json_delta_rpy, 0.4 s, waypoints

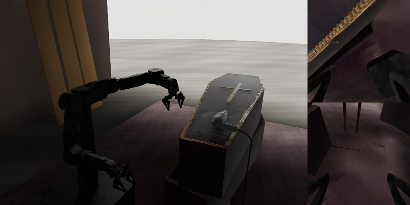R 603 -258 -270, 85 -7 -52, 0 -99 13, 99. L 674 206 102, 23 -12 -97, -49 -87 -1, 100. Base. Camera 1410 -1374 774, -47 82 -34, 87 50 0

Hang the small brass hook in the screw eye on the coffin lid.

{"left": {"position": {"x": 0.1, "y": 0.1, "z": -0.6}, "rotation": {"roll": 0.2, "pitch": 0.2, "yaw": -0.5}}, "base": {"forward": 19.8, "left": -1.0, "turn_left": -0.6}}
